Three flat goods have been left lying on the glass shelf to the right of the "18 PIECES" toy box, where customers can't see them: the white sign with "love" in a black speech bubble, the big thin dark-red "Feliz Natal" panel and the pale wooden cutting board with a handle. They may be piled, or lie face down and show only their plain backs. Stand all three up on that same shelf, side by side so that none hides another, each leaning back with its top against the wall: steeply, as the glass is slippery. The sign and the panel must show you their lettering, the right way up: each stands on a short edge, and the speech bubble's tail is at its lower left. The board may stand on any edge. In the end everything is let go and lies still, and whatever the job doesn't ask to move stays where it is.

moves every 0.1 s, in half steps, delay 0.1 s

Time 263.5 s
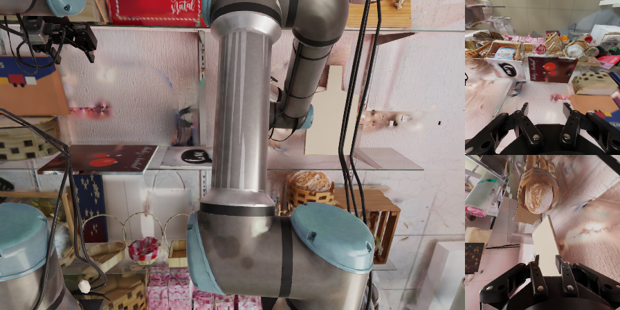C522 R569566501577545544452496588040 L403518444500572569400506494077

R513484468510490504507 L505516533492500497500
R517482466512490504507 L507520533492500497500
R520480465512488504507 L509522532492500497500
R522480463514488504500 L511524534494500497500
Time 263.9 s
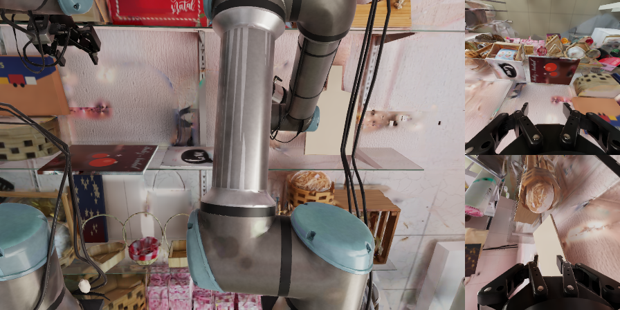C522 R570564497575545548449492586046 L403520449501575566400507494077

R522480461514488504500 L511524534494500497500
R522480461514488504500 L511524534495502495500
R517484468510490504500 L508520528494502497500
R517482470510490504500 L511524522
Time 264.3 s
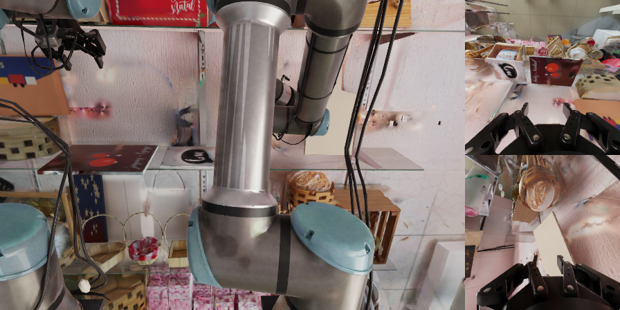C522 R573562492572543554445487583047 L405523453502577564401508494077

R517482470510490504500 L513528518498502498500
R519482467512488504500 L518532517
R520480465512488504500 L522538518
R520480463512488504500 L524540518502502498500
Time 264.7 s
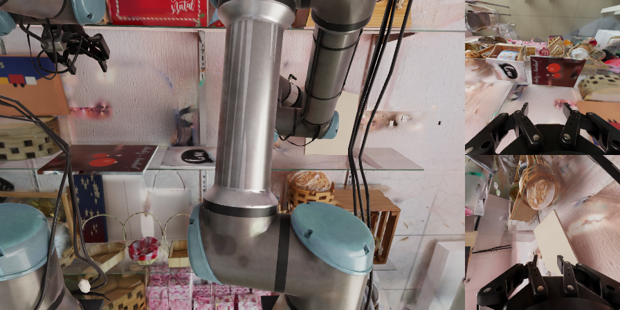C522 R575559488569542559442482580047 L406526455504577563401509494077

R520480463512488504500 L524542518
R520480463514488504500 L524542516
R517482468512490504500 L520538513502502500500
R517482468512490504507 L520538513502502500495
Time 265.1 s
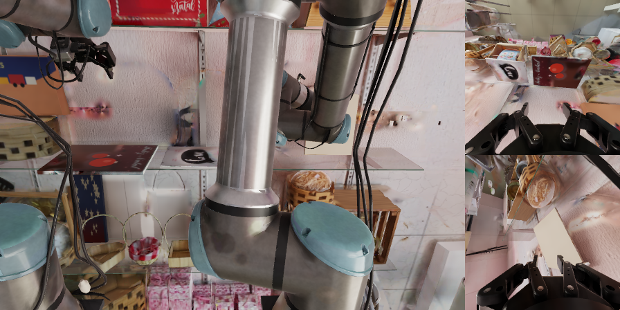C522 R577557484565540565439477576047 L409531457504577564401510495077

R517482470512490504507 L520538513502504500495
R519482469512488504507 L522540514502504500495
R519482467512488504507 L522540512
R519482467512488504500 L524542512502502500500
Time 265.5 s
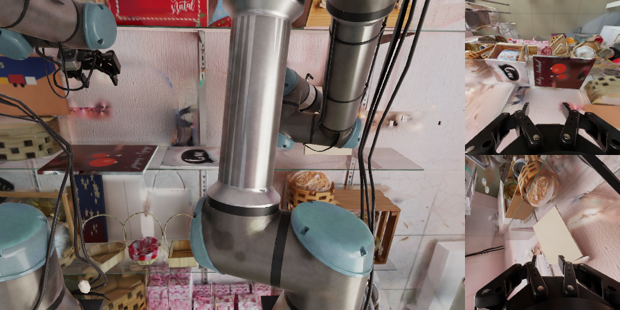C522 R579555480561538569436473572053 L411535459505576565401510496073

R520482465512488504500 L524542512504502501500
R520482465512488504500 L524542512
R519482467512488504500 L524542512504502499500
R519480467512488504500 L526540514
